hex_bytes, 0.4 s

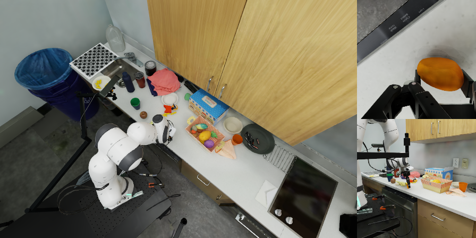R -58 1251 492, 17 98 5, -25 0 97, 55. Camera 1277, 1 89 46, 100 -1 0

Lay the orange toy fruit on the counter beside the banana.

7FC801804800800800D44
